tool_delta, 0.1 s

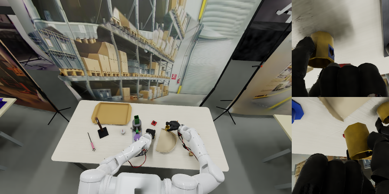R 244 1113 589, -73 68 -5, 6 -1 -100, 37, tips 8 -113 206, 12 -162 200, -3 -123 128, 10 -123 116, 29 -121 107. L 102 1227 558, 42 91 1, -5 2 100, 36, tips -8 121 222, -7 165 205, -14 122 126, 0 125 114, 14 123 106. Camera 1255, 2 75 66, 100 -3 0

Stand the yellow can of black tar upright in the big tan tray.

R500500500500500500495t500500500i500500500 L495500489500500500495t500500500
